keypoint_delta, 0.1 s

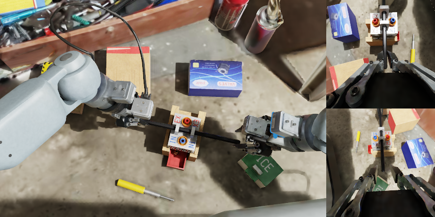R 185 1003 189, -49 86 11, 22 -1 98, 36. L -41 1033 240, 45 89 -10, -21 0 -98, 12. Camera 1177, 0 97 26, 100 0 0

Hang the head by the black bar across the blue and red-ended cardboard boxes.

R494511501501501505499501496 L500500500503500512497500488
